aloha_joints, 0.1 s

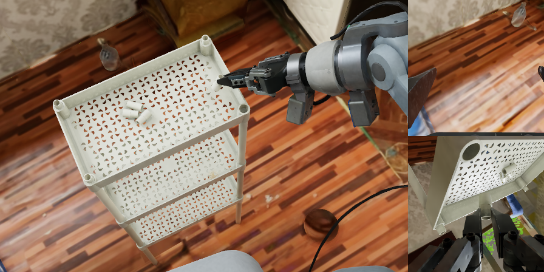R joints -44 -54 27 110 -28 46 35, 402 -139 861, 45 74 -51, -53 67 52, 12. L joints 40 -46 -31 -70 -14 36 48, 658 450 382, 74 -32 -59, -37 -93 3, 101. Camera -2 -5 1658, 37 -8 -92, -32 -95 -5
[0.691, -0.800, -0.550, -1.223, -0.252, 0.637, 0.830, 1.00, -0.770, -0.938, 0.475, 1.917, -0.489, 0.801, 0.618, 0.11]

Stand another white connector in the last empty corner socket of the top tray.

[0.691, -0.800, -0.550, -1.223, -0.252, 0.637, 0.830, 1.00, -0.724, -0.978, 0.405, 1.913, -0.604, 0.814, 0.754, 0.00]
